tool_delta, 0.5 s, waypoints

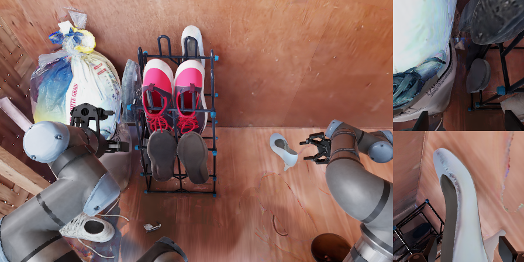R 476 976 560, -85 51 13, 35 72 -59, 74. L -262 655 387, 3 88 47, 100 -1 -3, 88. Camera 1065, 0 83 56, 100 0 0

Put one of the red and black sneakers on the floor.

R390402456445518478514
